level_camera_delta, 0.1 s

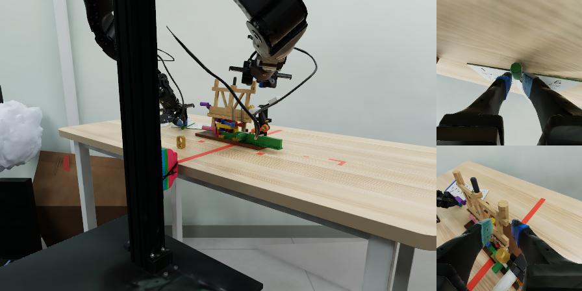R 108 47 917, -7 38 92, 99 13 2, 24. L -130 212 1138, 38 80 47, -90 19 39, 15. Camera 230, 0 25 97, 100 0 0

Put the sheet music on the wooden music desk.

R500500500500500500499 L489500501500498499485
